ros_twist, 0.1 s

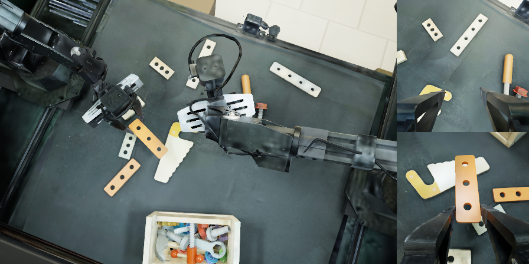R 72 -178 87, 34 66 -67, 91 -41 6, 30. L -22 -22 130, -39 -26 -88, -57 82 1, 49. Camera 153 18 779, -17 -7 -98, -35 94 0

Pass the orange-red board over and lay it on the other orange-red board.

right_twist: {linear: {x: 0.100, y: -0.044, z: -0.031}, angular: {x: -0.17, y: 0.09, z: 0.16}}
right_gripper: {position: 0.015}
left_twist: {linear: {x: -0.096, y: 0.053, z: 0.002}, angular: {x: -0.04, y: 0.04, z: -0.38}}
left_gripper: {position: 0.050}
